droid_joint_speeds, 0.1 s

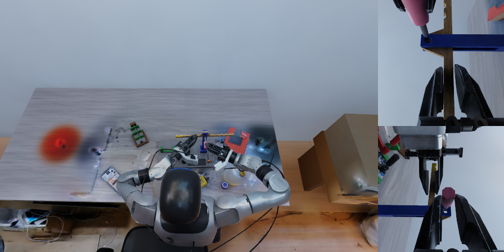R joints -60 -88 77 -13 -21 -31 -36, 278 -83 216, 45 89 -1, 0 1 100, 15. L joints -48 47 -63 -30 37 33 -4, 332 -31 187, 73 -68 0, 0 0 -100, 13. Camera -99 -28 1049, 50 3 -87, 2 -100 -2

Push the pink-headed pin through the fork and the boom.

[-0.03, 0.06, -0.01, 0.11, 0.01, -0.05, 0.02, 1.00, 0.00, 0.00, 0.00, 0.00, 0.00, 0.00, 0.00, 1.00]
